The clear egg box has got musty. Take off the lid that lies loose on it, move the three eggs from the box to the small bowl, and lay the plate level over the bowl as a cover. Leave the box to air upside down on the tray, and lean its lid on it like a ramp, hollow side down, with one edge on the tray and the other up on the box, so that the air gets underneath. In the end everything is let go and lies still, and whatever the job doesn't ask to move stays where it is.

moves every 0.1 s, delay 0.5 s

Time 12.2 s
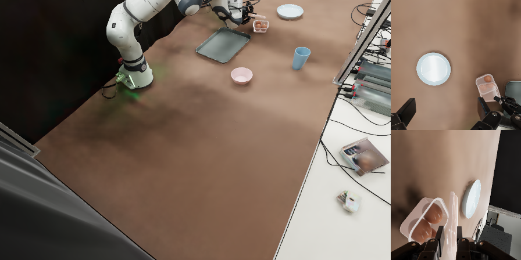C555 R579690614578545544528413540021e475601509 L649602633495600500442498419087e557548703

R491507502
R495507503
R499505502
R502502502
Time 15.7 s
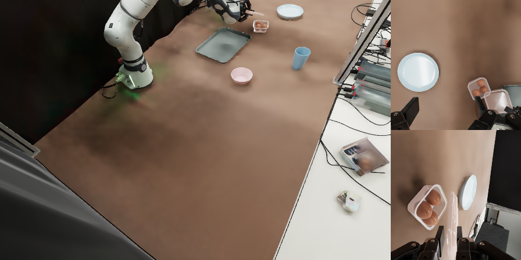C555 R571679601577546544529413540020e469585499 L641624629493599491444488418080e551547707

R469491453497505500490e469465480 L473527496492497501500
R469491450496506500490 L473528497492497501500
R468492448496506500490 L473529496491498501500
R466492446496506500490 L471532495490498500500
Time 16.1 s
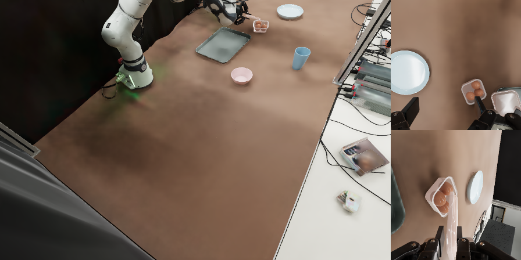C555 R565679590576550542533415541020e465578491 L635635627492599485446483417072e547546709

R470492453496505499490e465469487 L475526497492499500500
R469491451496505499490e463469487 L474528498492499500492
R468492449496505499490 L474528497491499500492
R466494445495505500490 L473532496490498500493
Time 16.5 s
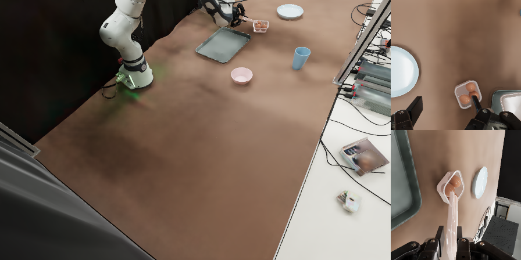C555 R559678580576552539535416542020e460571486 L629646625491597479450477417072e546546710

R470496451496505500490 L476526497492499500500
R469495451495505500490e460472496 L476528497492499500500
R467494451495505501490e457472496 L477529495492499500500
R464495447495505501490 L476534494491498501500
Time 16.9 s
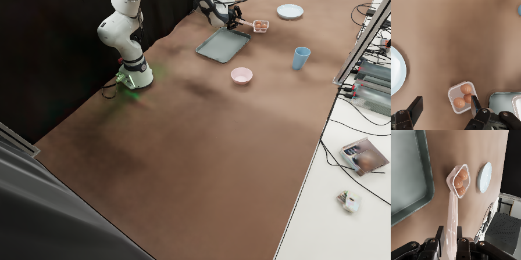C555 R552676570576553537537417543020e453566481 L624657623490596473451472417064e545546710

R468498452495505501490 L481530496493499500500
R467501450494505502490 L480534495494499500493
R466501450494505502490e458478500 L480536493494499500493
R464500447494505502490e456480496 L478539491493498501493
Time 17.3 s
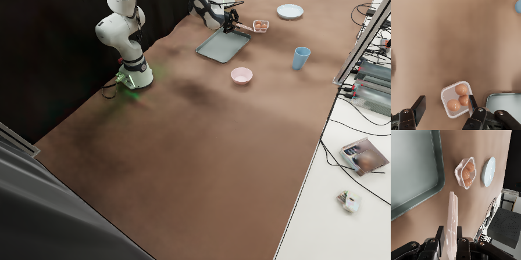C555 R547674559577554535538418543020e446561476 L617667622490594466453465419064e545546710

R468502453494505502490 L482534493494499500500
R468507450493505503490 L479534493495499500500
R467509451493504503490e465492484 L477533492494498500500
R465509449493504503490e463496477 L473535491494498500500
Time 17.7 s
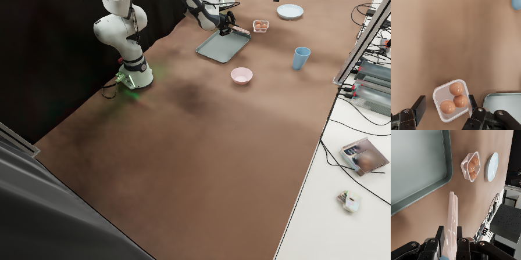C555 R541672548576555533540419544020e438557471 L610676620489591459455459420057e546546708

R469510457494504503490 L477530494496499499500
R468509458496504504490 L486520498
R468507461497504504490e465509461 L495510499
R465505459498504504490e460513456 L502502499
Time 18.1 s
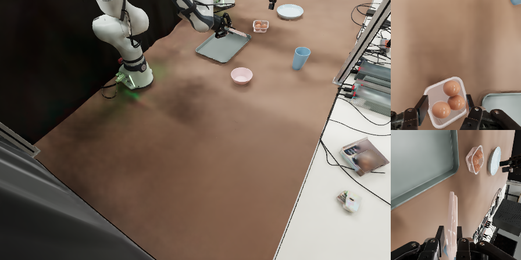C555 R534669536577556530542420544020e428554465 L604686617488587453458453423057e550547702

R469504466499504504490 L504498498
R467502467501504504490 L503498498
R466501467501504504490e454518460 L503498498
R464502464500504504490e450518465 L502498498
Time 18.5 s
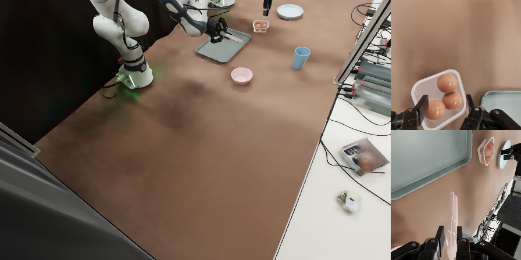C555 R528670523577559524543424548020e419553459 L597694616488586451459451424057e552549697

R468504471500504504490 L501498498
R467502471501503503490 L500499498
R467501471501503504490e451514484
R465502467500504504490e449512491
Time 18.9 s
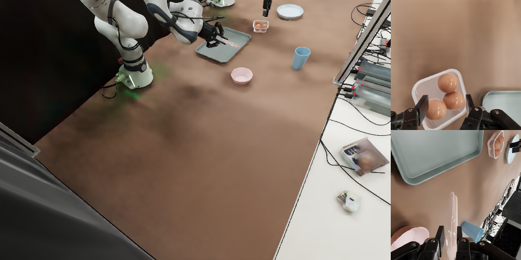C555 R523669512576561521546426549020e409556451 L598694616489586450458451424057e552549696

R469503473500504504490
R468502473500504503490
R467502473500503504490
R465502469500503504490e456505511
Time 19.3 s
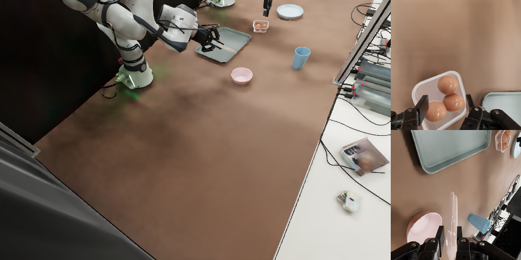C555 R516669500576562519548427550020e397559444 L598693615490586450458450424057e552549696

R470504475500503504490e463505509
R469503474500504504490
R469503475501504504490
R467502471501504504490
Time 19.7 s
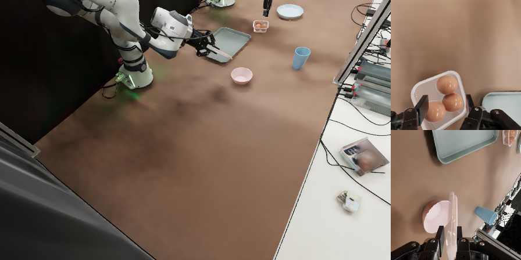C555 R510668489575564516550429550020e386561443 L598693615490586450458451424057e552549696

R472503477501504504490e474499519
R472503475500504504490
R471504475500504504490
R468505472501504504490
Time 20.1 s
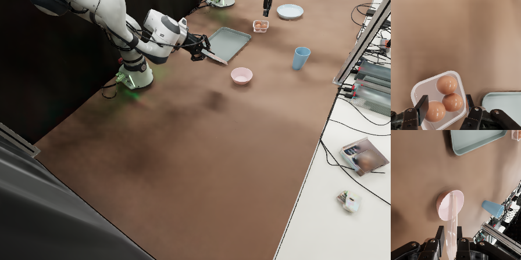C555 R503667478574566513552432551020e376562447 L598693615490586450458451424057e552549696

R472506477501503505490
R475507478501503505490
R478508481500502505490
R481509482500502505490
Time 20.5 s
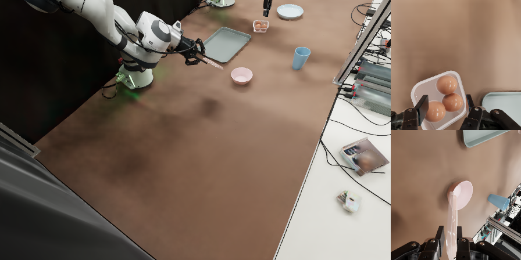C555 R497665467574567510554433551020e368562452 L598693615490586450458451424057e552549696

R482511484500502506490
R483512486500501506490
R484513489500501507490
R485514490501501507490
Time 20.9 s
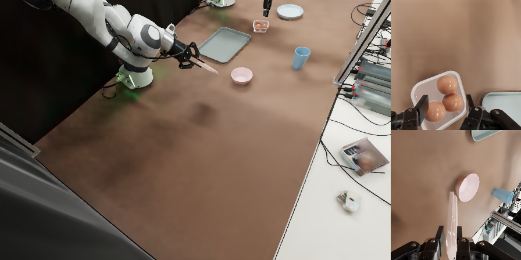C555 R491664459574567507555433550020e363561457 L598693615490586450458451424057e552549696

R485514491501501507490
R485514492501501507490
R485514492501501506490
R486514493501501506490
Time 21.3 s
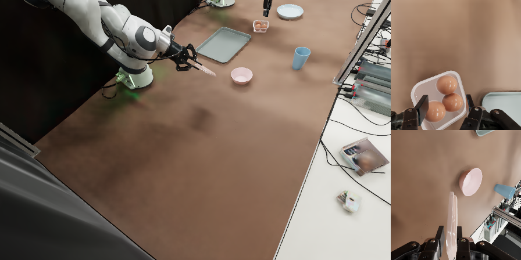C555 R489663455575566506555433550020e362561459 L598693615490586450458451424057e552549696

R488514496501501506490e514488509
R489514498501501506490e515488509
R490514500502501506490
R490516502503502506490
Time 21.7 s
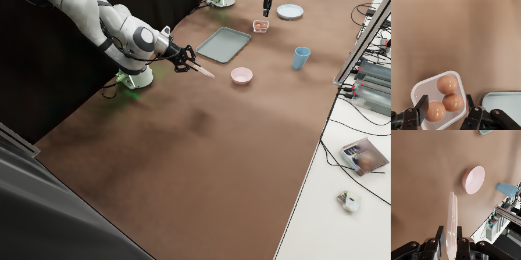C555 R487663452574567505556434550020e362561460 L598693615490586450458451424057e552549696

R491515504503502506490
R492514505502502505490
R494511504502501504490
R496507503
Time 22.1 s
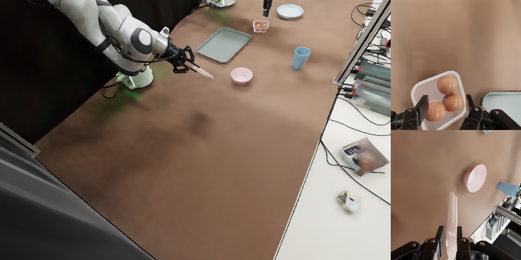C555 R487662450574567505556435552020e362560461 L598693615490586450458451424057e552549696

R499502501
hold
R501497500
R502497500
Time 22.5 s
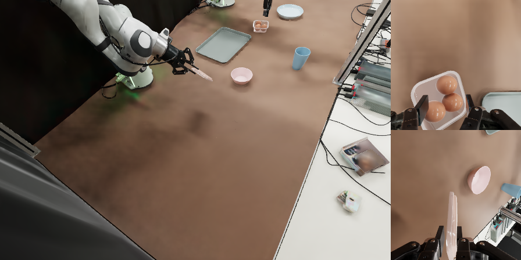C555 R485666450571570505559437550020e365558462 L598693615490586450458451424057e552549696

R502497500
R502497500
R502496500
R502496500
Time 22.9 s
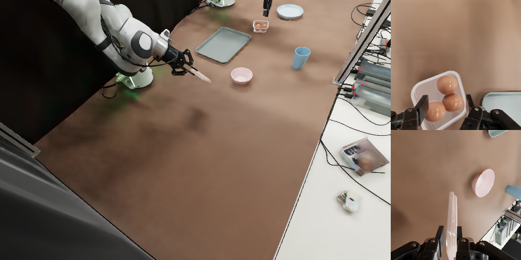C555 R484667451570572505561437549020e366557462 L598693615490586450458451424057e552549696

R502496500
R502497500
R502497500
R502497500
R502497500
R502497500
R502498500
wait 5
L499512495
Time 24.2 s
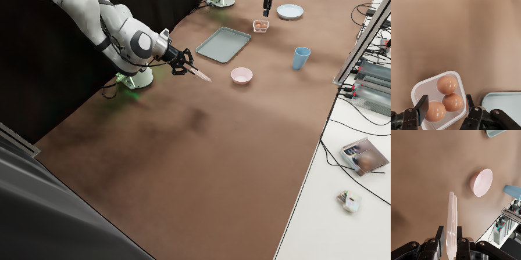C555 R484666451571571506560436549020e365558462 L598693615490586450458451424057e552549696

L498522491
L499523490
L499526485500501500495
L501525482500501499495
L501524481500501499495
L501520483
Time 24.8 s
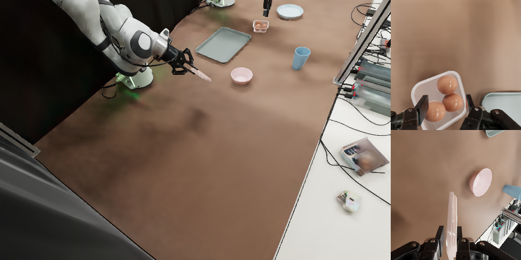C555 R484666451571571506560436549020e365558462 L597695616490585449459450424057e553549695

L501517484
L501514486
L501511487
L500510487
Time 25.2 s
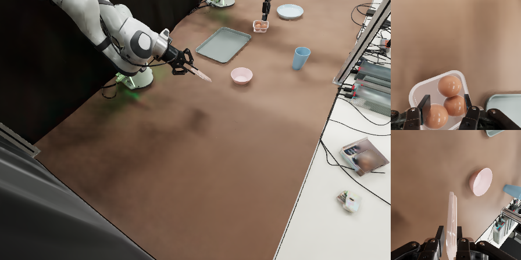C555 R485666451571571505560437549020e365558462 L597701614489585449459449424051e557552690

L500510487
L500510487
L500509489
L501507491
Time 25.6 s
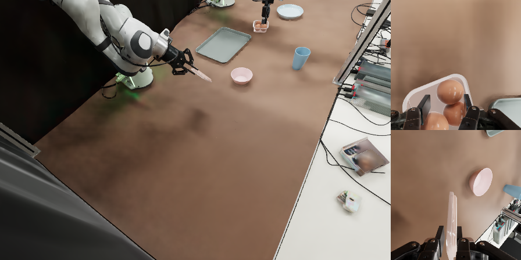C555 R485666451571571505560437549020e365558462 L596706611489585449459449424051e560554685

L501504492
L501502493
L501501493
L500501494
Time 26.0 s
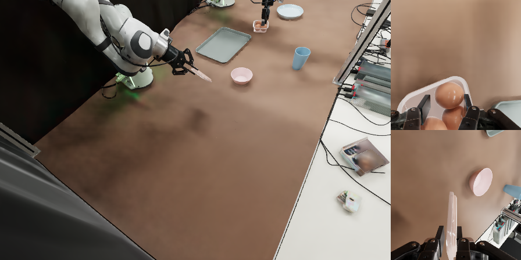C555 R485666451571571505560437549020e365558462 L596708610489585449459449424051e561556683

L500502496
L500502498
hold
hold
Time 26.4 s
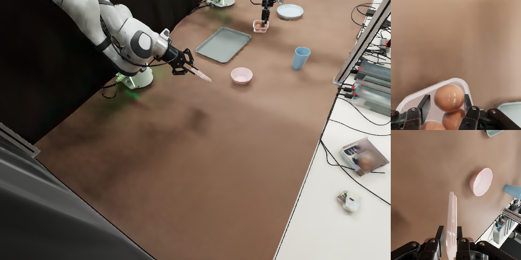C555 R485666451571571505560437549020e365558462 L597709609489585449459450424051e562556681

hold
hold
hold
L500499500500500500460
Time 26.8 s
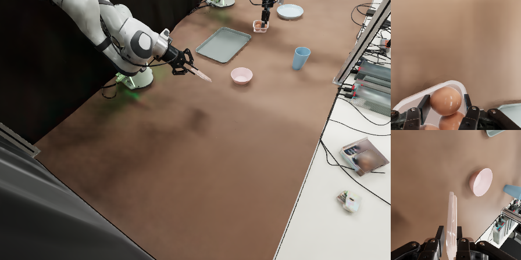C555 R485666451571571505560437549020e365558462 L596709607489586449458450424051e562557681

L500499500500500500460
L500499500500500500460
L500499500500500500460
L500499500500500500460
L500499500500500500460
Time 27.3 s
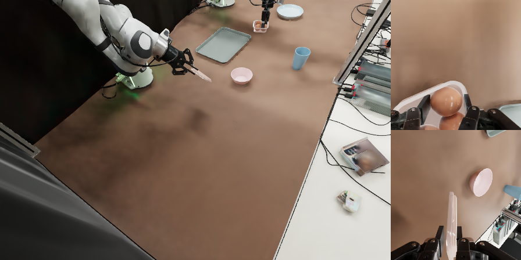C555 R485666451571571505560437549020e365558462 L596709607489586450458450424049e562557680

hold
hold
hold
hold
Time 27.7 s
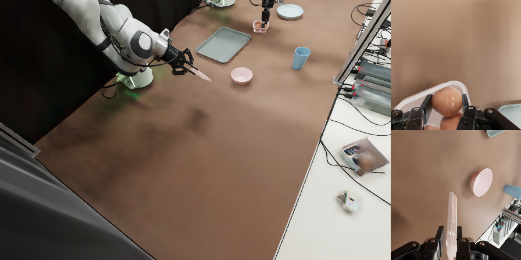C555 R485666451571571505560437549020e365558462 L596709608489586450458450424045e562557680

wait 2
L500484500
L500470500
L499449498
L496431498500498501490
L486439489500495505490
L476454481500492508490
L469473474501490511490
L473489480502493510490
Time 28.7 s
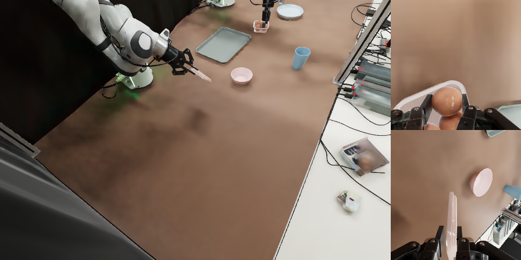C555 R485666451571571505560437549020e365558462 L598706606490586450458450424045e560555683

L476498476503493510490
L481500469503491511490
L481503461503489512490
L484506465503492510490
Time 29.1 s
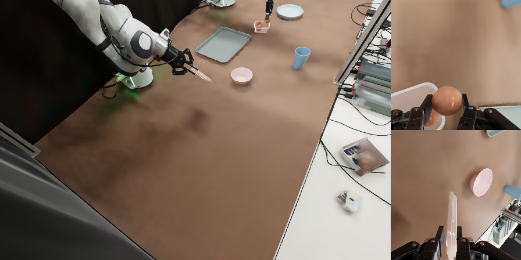C555 R485666451571571505560437549020e365558462 L596689599490584447466447422045e554551690

L484509462503492510490
L484510460503490511490
L483509456503489512490
L486509463503491510490
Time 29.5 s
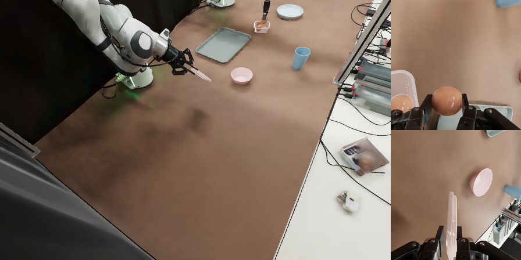C555 R485666451571571505560437549020e365558462 L590687590487583446478445419045e552551689

L486509461503491510490
L486509460503490510490
L484508456503488511490
L487508463503491509490
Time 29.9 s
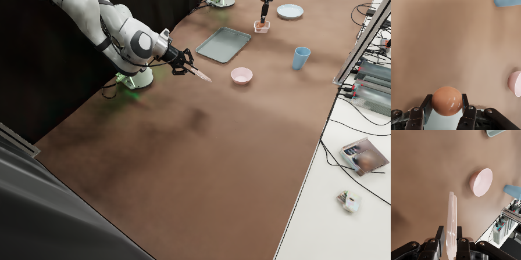C555 R484666451571571505560437549020e365558462 L584687579484582445492443418045e553553684

L486509461503490509490
L486509459504490509490
L485509455504488510490
L487509461503491508490
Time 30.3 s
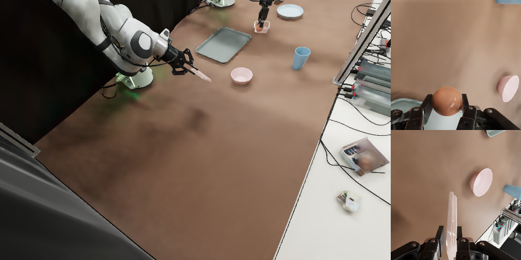C555 R484666451571571505560437549020e365558462 L580687568481580443506443418045e555556678

L487509460503490509490
L486509459503490509490
L485508454503488511490
L488508461502490508490
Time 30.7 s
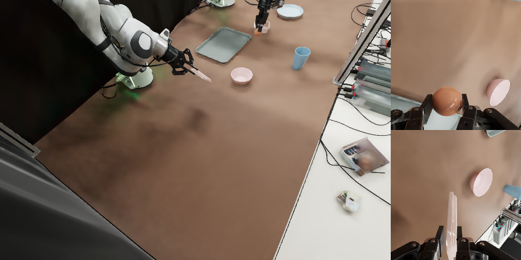C555 R484666451571571505560437549020e365558462 L575687557479579442519446418045e555560672

L487509459502490509490
L487510458503490509490
L485509453503488511490
L488509460503490508490
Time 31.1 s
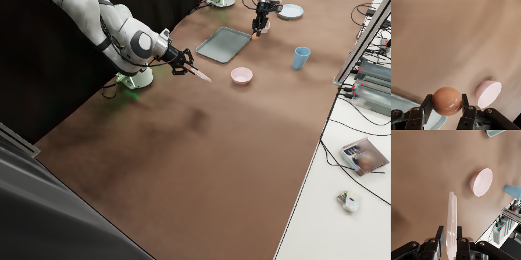C555 R484666451571571505560437549020e365558462 L571687546477577441533449421045e555564666

L488509459502490508490
L488510457502490509490
L487509453503489510490
L490509460503490508490
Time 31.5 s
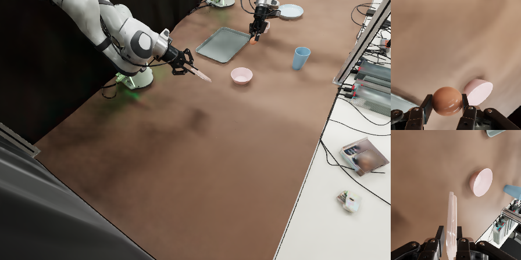C555 R484666451571571505560437549020e365558462 L566687534476575439545453424045e555569660

L489510458502490508490
L488510456502490509490
L486509452502488509490
L490509459502490507490
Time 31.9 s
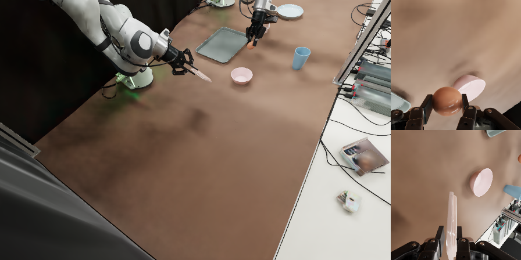C555 R484666451570571505560437549020e365558462 L561687523475573437557458429045e553575654

L489511458502490508490
L488513456502489509490
L488513453502489509490
L490513458502491508490
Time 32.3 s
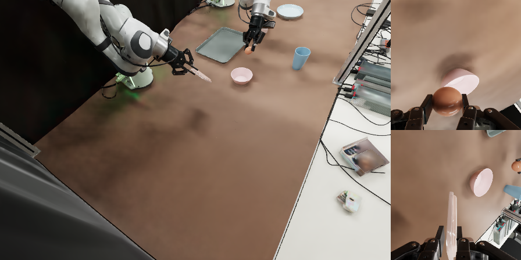C555 R484666451570571505560437549020e365558462 L557687512474571434568465436045e551582648

L491516462502492507490
L492518467502493506490
L493518471502494506490
L494517475502495505490
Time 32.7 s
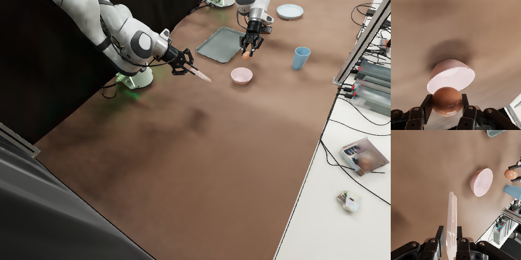C555 R484666451570571505560437549020e365558462 L552688501475569432577472443045e547590643

L495515479502496505490
L496514482502497504490
L497512485502498503490
L498512487502498503490
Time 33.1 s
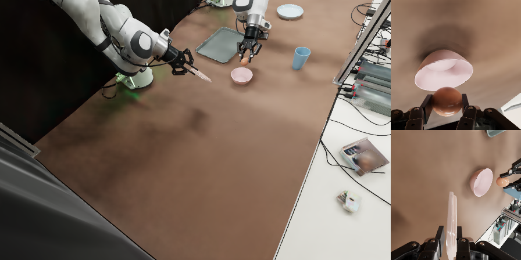C555 R484666451570571505560437549020e365558462 L550690492476567430584478450045e544600639

L497511488503498502490
L497512488503498502490
L497511490503499502490
L498510493
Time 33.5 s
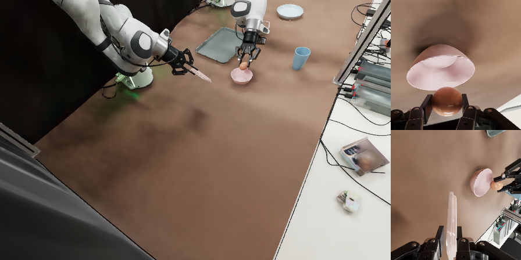C555 R484666451570571505560437549020e365558462 L548693487477566429587481454045e542607636

L500510496
L501509498
L501508499
L501508499
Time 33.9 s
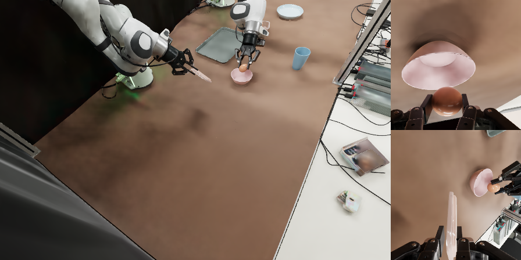C555 R484666451570571505560437549020e365558462 L547693484477566428589484457045e542610635

L502507499
L501505499
L500503499
hold
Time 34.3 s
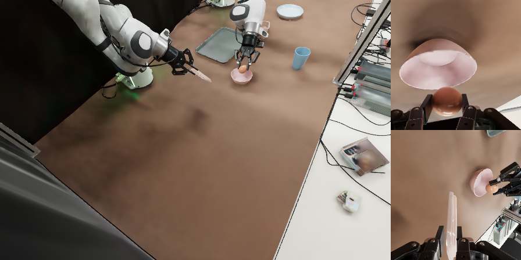C555 R484666451570571505560437549020e365558462 L547694483477566428589484456045e541613635

hold
hold
hold
hold
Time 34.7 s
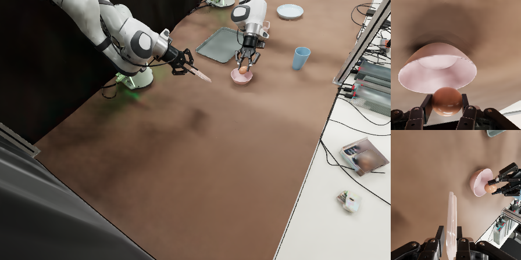C555 R484666451570571505560437549020e365558462 L547696483476567430588485456045e542614635

hold
hold
hold
L500508497
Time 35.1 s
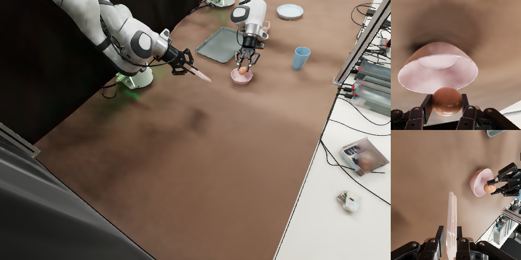C555 R484666451570571505560437549020e365558462 L547696483476567430588485456045e541616634

L499515493
L498520490
L498519489
L498518490
L498515491
L499512492
L500510493
L500509493
L500510494
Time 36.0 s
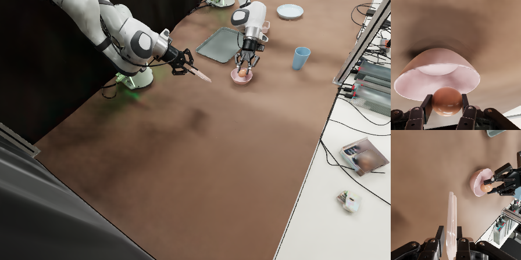C555 R484666451570571505560437549020e365558462 L547701482476568431589486456045e541621634

L500510494
L500507495
L501504496
L501501496
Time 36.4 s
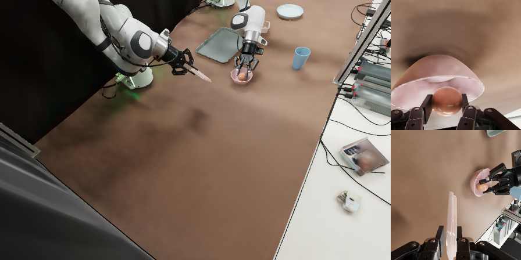C555 R484666451570571505560437549020e365558462 L546705480476568431588486456045e541627634

L501500497
L501499498
L501500498
L501501499
